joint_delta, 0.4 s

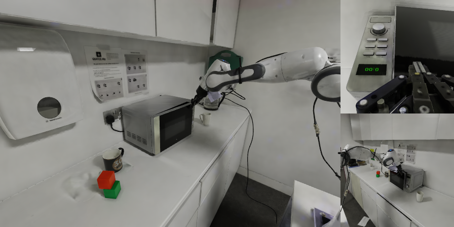R joints -7 21 -3 -88 12 140 -18, 783 -112 238, 51 2 -86, -4 100 0, 1. Camera 301 697 549, 60 -72 -36, -77 -64 0

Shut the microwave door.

R501558500583496483512501
